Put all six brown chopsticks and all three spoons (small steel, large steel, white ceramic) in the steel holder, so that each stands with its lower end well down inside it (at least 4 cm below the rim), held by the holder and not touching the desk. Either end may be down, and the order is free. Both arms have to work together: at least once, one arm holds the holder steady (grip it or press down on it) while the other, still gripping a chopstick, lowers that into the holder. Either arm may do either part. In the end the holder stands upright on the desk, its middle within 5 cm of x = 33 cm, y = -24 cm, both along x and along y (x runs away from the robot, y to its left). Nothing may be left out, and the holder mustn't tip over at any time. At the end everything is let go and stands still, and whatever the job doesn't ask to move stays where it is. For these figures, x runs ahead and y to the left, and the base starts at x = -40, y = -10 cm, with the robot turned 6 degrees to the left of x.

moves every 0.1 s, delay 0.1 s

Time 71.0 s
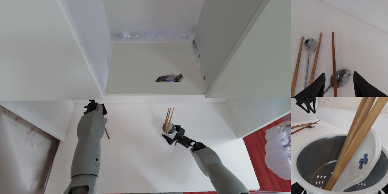C557 R536723329419508558558501582076e593650215 L427717357483592535590499544040e456649231 E500558

L481521507497498499500
L491509500
L500504498
L503504499
L503504499
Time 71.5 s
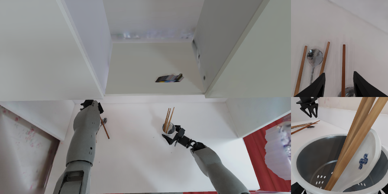C557 R536723329419508558558501582076e593650215 L420724360484594531588500547040e450646240 E500558

L503503499
L502502499
L502502499
L502502499
L501502499
L501502499
hold
L500502500
L500502500
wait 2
L506508498
L511515495501501500500
L510518496
L505519495
